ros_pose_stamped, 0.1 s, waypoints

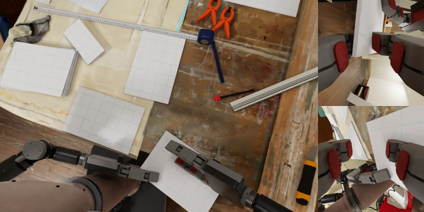R 182 -289 54, 35 76 -55, -51 -33 -79, 84. L 88 -229 0, -15 -96 -26, -4 -25 97, 13. Camera 190 -303 823, 20 11 -97, 9 -99 -9
right_pose: {position: {x: 0.1825, y: -0.2891, z: 0.0542}, orientation: {x: -0.816, y: 0.326, z: -0.024, w: 0.476}}
right_gripper: {position: 0.0837}
left_pose: {position: {x: 0.0880, y: -0.2292, z: -0.0001}, orientation: {x: 0.790, y: -0.063, z: -0.045, w: 0.608}}
left_gripper: {position: 0.0135}

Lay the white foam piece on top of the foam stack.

right_pose: {position: {x: 0.1826, y: -0.2882, z: 0.0640}, orientation: {x: -0.820, y: 0.325, z: -0.020, w: 0.472}}
right_gripper: {position: 0.0848}
left_pose: {position: {x: 0.0884, y: -0.2288, z: -0.0014}, orientation: {x: 0.794, y: -0.060, z: -0.046, w: 0.603}}
left_gripper: {position: 0.0115}
